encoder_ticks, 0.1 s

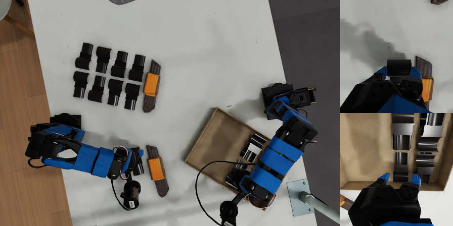R joints -47 23 -18 85 94, -187 -161 62, -1 1 -100, -62 -79 0, 49. L joints 21 1 20 69 37, -90 134 43, 0 0 -100, 9 -100 0, 41. Camera 1 4 710, 2 0 -100, -14 -99 -1
1510,2313,1838,3010,3120,49,2285,2065,2274,2829,2464,41

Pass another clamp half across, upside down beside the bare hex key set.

1508,2321,1833,3013,3118,49,2285,2065,2274,2830,2463,18
